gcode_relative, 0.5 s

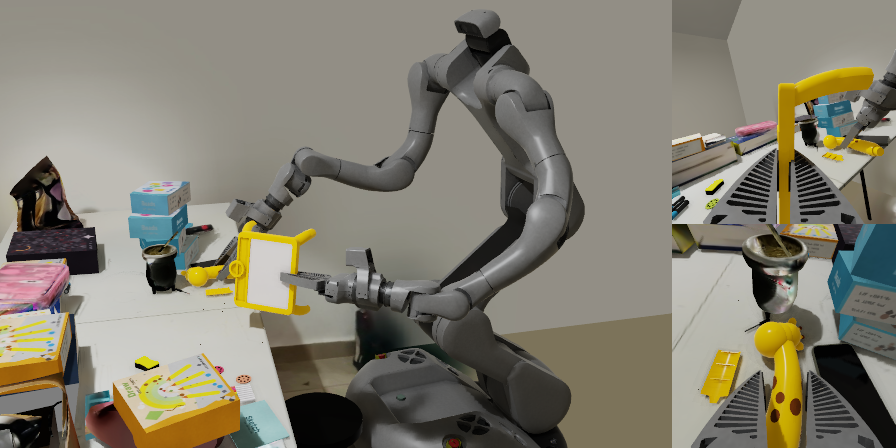R 657 -243 31, 64 -9 -77, -6 -100 7, 56. L 567 135 157, 74 -67 0, -65 -73 -21, 14. Base. Camera 1019 1694 881, -33 -88 -34, -94 35 0

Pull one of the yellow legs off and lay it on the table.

T1 G91 G1 X-6.6 Y8.7 Z41.1 A0.0 B-5.8 C2.0 S57.6
T2 G91 G1 X0.0 Y0.0 Z0.0 A0.0 B0.0 C0.0 S0.0
